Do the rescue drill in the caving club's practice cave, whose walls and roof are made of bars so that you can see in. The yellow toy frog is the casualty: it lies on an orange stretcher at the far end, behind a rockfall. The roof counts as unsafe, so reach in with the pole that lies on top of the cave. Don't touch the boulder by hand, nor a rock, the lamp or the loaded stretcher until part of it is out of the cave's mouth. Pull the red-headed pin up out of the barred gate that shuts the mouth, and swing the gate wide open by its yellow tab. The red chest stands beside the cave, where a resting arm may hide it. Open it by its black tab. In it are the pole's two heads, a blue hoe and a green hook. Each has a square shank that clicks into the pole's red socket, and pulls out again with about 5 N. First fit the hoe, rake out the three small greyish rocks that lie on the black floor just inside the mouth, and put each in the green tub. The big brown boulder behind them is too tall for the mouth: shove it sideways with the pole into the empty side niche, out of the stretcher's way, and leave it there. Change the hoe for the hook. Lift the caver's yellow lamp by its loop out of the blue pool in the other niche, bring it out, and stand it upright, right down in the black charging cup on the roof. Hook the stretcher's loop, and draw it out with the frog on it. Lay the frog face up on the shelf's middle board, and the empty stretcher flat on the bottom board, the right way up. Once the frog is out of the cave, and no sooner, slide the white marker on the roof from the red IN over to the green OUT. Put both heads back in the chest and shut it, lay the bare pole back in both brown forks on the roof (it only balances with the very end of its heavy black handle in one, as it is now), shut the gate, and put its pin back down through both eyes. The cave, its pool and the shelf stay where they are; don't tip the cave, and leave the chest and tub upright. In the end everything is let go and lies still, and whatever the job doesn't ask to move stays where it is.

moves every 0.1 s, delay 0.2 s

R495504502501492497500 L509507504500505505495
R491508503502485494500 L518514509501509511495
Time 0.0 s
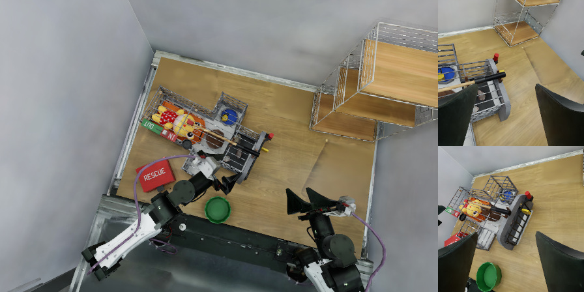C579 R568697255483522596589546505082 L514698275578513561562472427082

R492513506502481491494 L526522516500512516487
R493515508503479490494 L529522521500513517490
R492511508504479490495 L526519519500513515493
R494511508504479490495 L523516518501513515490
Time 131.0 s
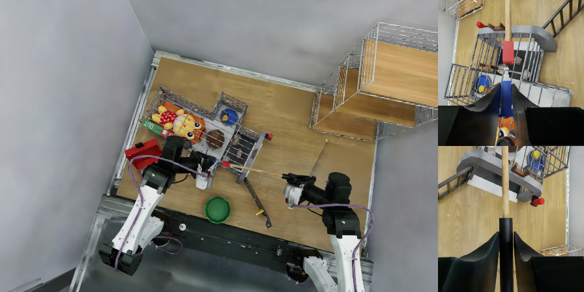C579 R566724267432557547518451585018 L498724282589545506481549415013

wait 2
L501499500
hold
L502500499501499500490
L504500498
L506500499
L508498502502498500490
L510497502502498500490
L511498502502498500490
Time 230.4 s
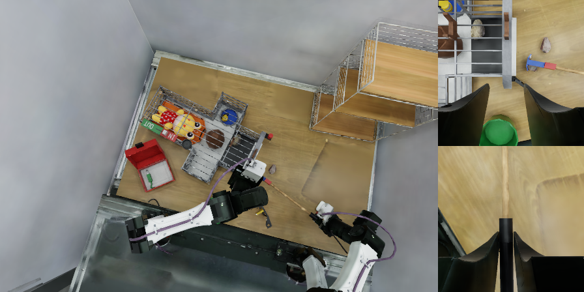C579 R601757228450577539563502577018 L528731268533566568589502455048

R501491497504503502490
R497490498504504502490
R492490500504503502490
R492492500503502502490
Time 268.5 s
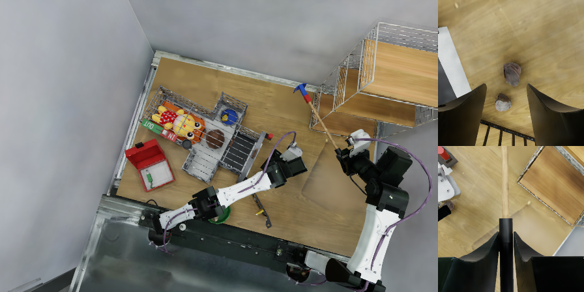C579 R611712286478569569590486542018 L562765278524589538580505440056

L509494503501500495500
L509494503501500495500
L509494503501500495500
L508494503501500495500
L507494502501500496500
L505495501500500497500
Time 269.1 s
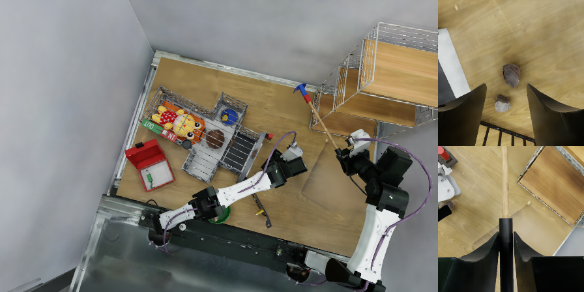C579 R611712286478569569590486542018 L563765279525589539580504440056

L503496501
L503496500
L503496501
L503496501
L503496501
L503496501
L503495501
L503495501
L503496501
L503495500
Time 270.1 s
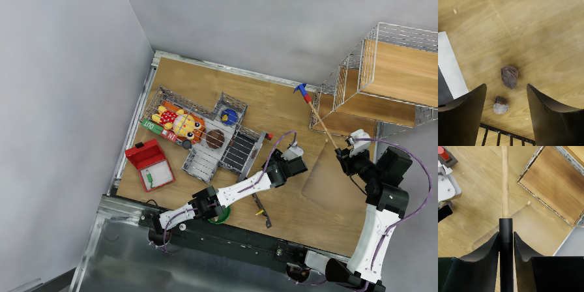C579 R611712286478569569590486542018 L564765279526589538580502440056

L503495500
L503496501
L503496501
L503495501
L503495500
L503496500
L503496501
L503496501
L503495501
L503495501
L503495500
L503495500
L503496501
L503495501
L503496501
L503495501
L503496501
L503496500
L503495501
L503496501
L503496501
L503495501
L503495501
L503495501
L503495500
L503495500
L503495501
L503495501
L503496501
L503495500
L505493501501500497500
L506490502502500496500
L506490502502500496500
L505491501502500497500
L502494500501500498500
L500497499500500499500
L500497499
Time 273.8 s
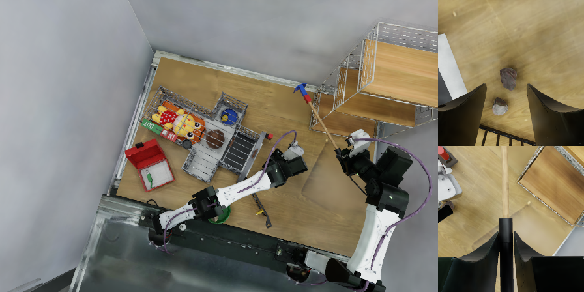C579 R611712286478569569590486542018 L565765279527588539580502440056

L500497499
L500497499
L500497499
L500497500
L500497499
L500496500
L500496500
L500496500
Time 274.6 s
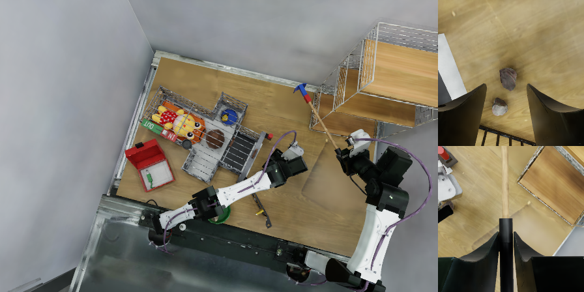C579 R611712286478569569590486542018 L565765279527588539580502440056

L500496500
L500495500
L500496500
L500496500
L500495500
L500496500
L500496500
L500496500
L500496500
L500495500
L500495500
L500496500
L500496500
L500496500
L500496500
L500496500
L499496500
L500496500
L500495500
L500494500
L500494500
L500494500
L501493500
L501493500
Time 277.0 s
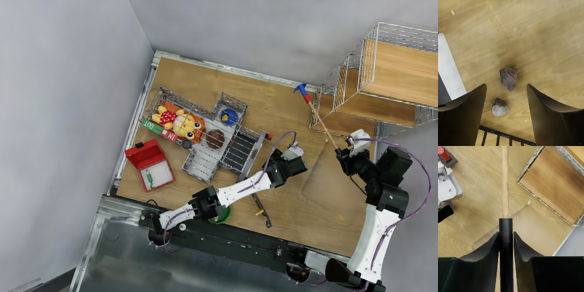C579 R611712286478569569590486542018 L564766279527588538580502440056

L501493500
L501493500
L501493500
L501493500
L501493500
L501494500
L500496500
L500497500
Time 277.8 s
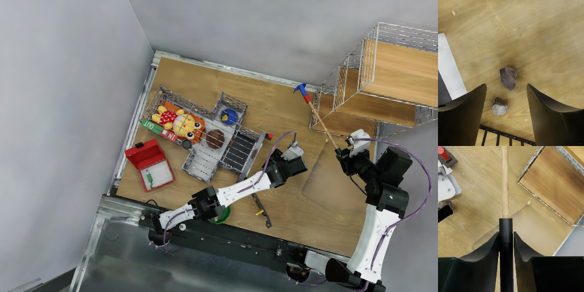C579 R611711286478569569590486542018 L564765279528588539580501440056

L500498500
L500498500
L500498500
hold
L504500501501500498500
L507502501502500497500
L506508499502500497500
L505514498
L502517498
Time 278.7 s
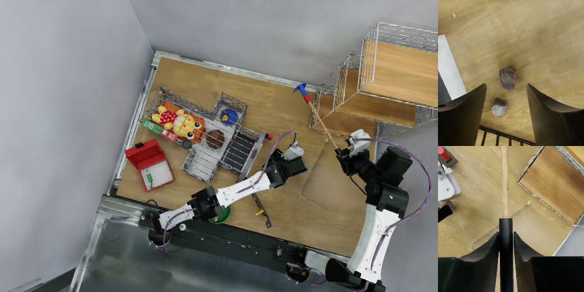C579 R611711286478569569590486542018 L565765279529587539580501440056

L503516499
L504515499
L505513500
L504513500501499499500
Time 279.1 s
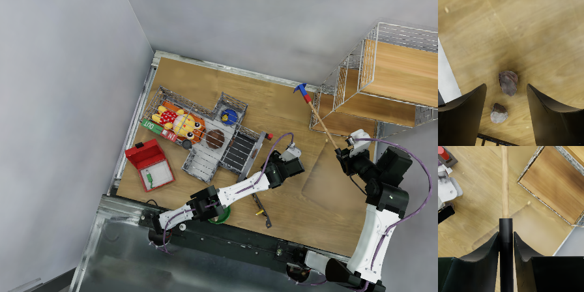C579 R611711286478569569590486542018 L564770279529588539580501440056

L503515499
L501512499500499501500
L499512498
L499509498500499502460
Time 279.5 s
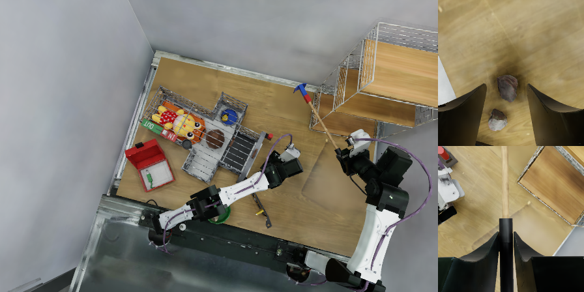C579 R611711286478569569590486542018 L564773279529587539580500440056

L499509498500499502460
L499509498500499502460
L499509498500499502473
L499509498500499502473
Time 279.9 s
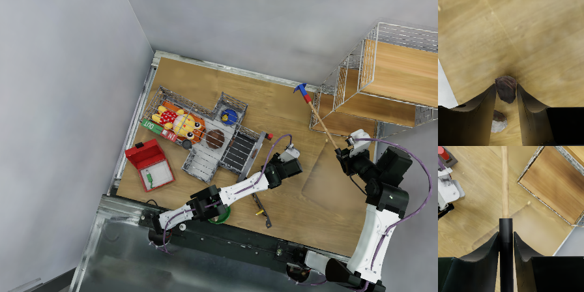C579 R611711286478569569590486542018 L564774279529587539580500440027

L499509498500499502473
L494500496499500504490
L488492494498500507490
L486478494498500508490
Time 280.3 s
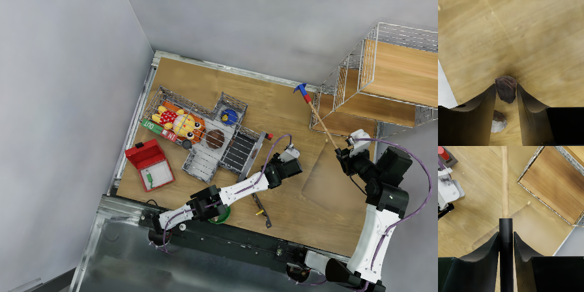C579 R611711286478569569590486542018 L564774279529587539580500440027

L486465494498500508490
L490456496499500505490
L489455496499500505490
L491458496499500504490
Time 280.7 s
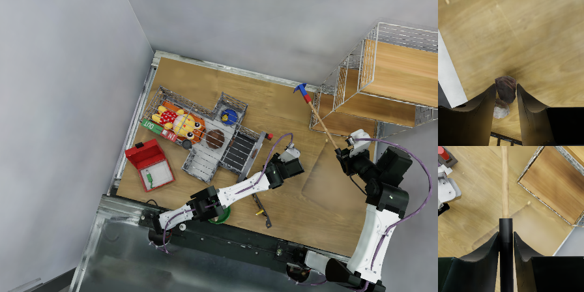C579 R611711286478569569590486542018 L562768278526589538580502440027

L495457498500500503490
L495462495501499500490
L492471490501499499490
L481487484500499501490
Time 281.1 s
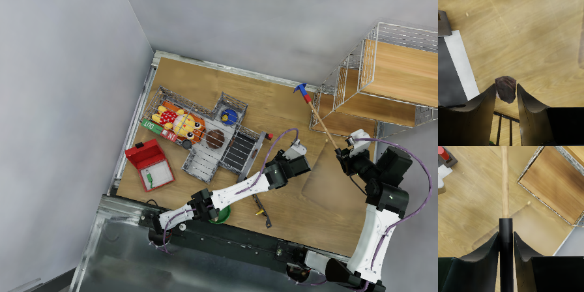C579 R611711286478569569590486542018 L564750278530587540580500440027

L478484481501499498490
L474476480503499495490
L475469480505499492490
L486473488505499492490
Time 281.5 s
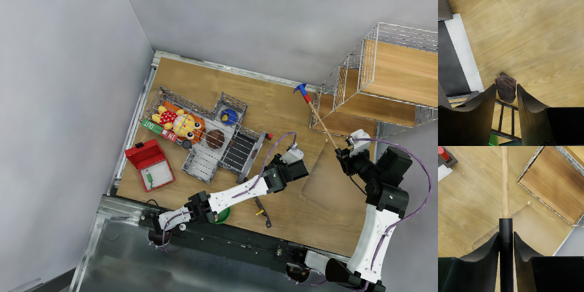C579 R611711286478569569590486542018 L559751274524590537580503440027

L484480487504499493490
L481488485503498495490
L474495482
L471491479502499497490
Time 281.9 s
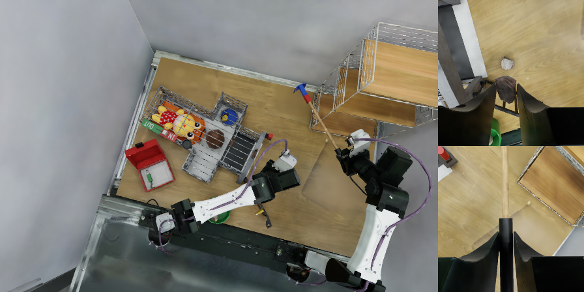C579 R611711286478569569590486542018 L550745267529587539580501440027

L472487479502499495490
L470490480502499495490
L469494481502499496490
L469499482502499497490
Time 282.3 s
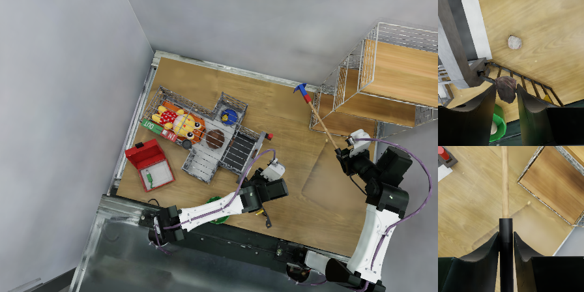C579 R611711286478569569590486542018 L541745260527588539580501440027

L471503484502499497490
L470507485502499498490
L469509486502499497490
L473509488502499497490
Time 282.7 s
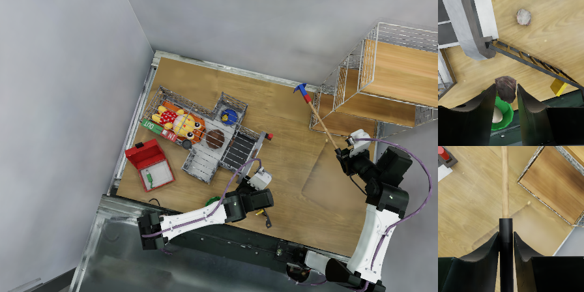C579 R611711286478569569590486542018 L528746252528588539580500440027

L472510488502499498490
L473510489502499498490
L472512489
L480508493
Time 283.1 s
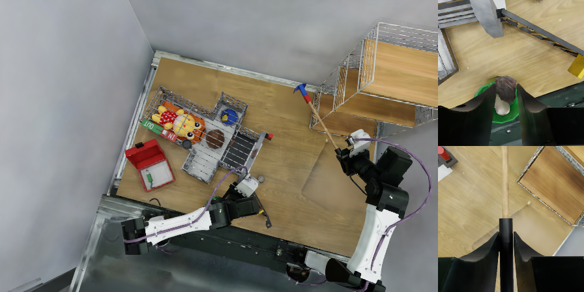C579 R611711286478569569590486542018 L517750247529588539580500440027

L485506495502499499490
L488506497
L486509496501500501490
L486508496
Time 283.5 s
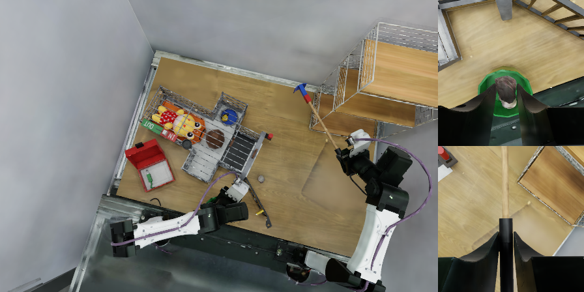C579 R611711286478569569590486542018 L510752244529587539580500440027

L490505497
L491505497
L492504498
L493504499501500501490
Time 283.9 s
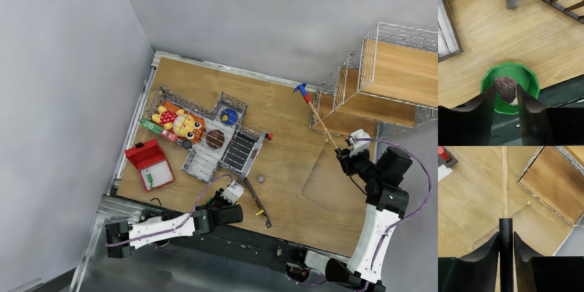C579 R611711286478569569590486542018 L505755242529588539580500440027

L493504499
L494504499
L495504499
L497502501
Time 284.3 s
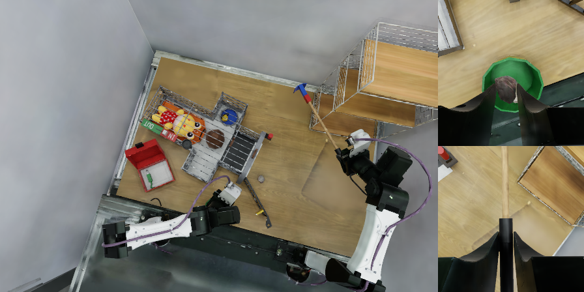C579 R611711286478569569590486542018 L503756241529588538580500440027

L499501502
L499501502
L499501502
L499501502
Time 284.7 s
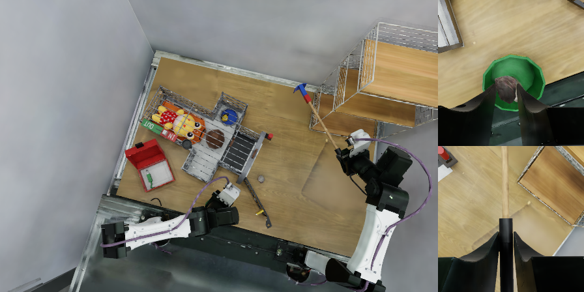C579 R611711286478569569590486542018 L502756240529588538580500440027

L499501502
L499501502
L500501502
hold
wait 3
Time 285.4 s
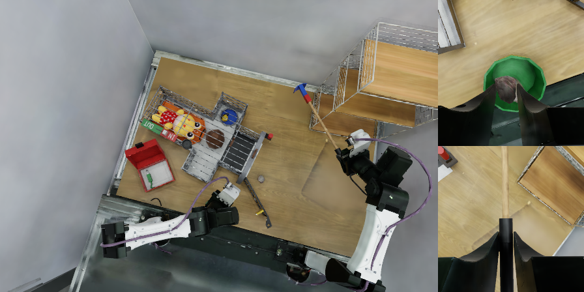C579 R611711286478569569590486542018 L502756241529587539580501440027

L504505500501500499490
L508510499501499498490
L508519499
L507525500
L505526501
